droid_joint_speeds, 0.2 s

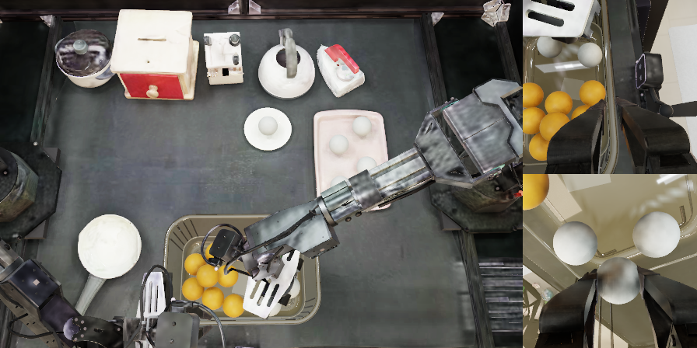R joints 21 29 -5 12 75 43, -198 -70 53, -14 -19 -97, 89 -45 -4, 31. L joints -47 11 21 56 43 -83, -258 64 126, 6 -71 -71, -100 1 -9, 7. Camera -294 -12 867, 35 -2 -93, -3 -100 1

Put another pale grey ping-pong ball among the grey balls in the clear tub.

[0.00, 0.00, 0.01, 0.00, -0.01, 0.00, 0.79, 0.00, 0.00, 0.00, 0.00, 0.00, 0.00, 1.00]
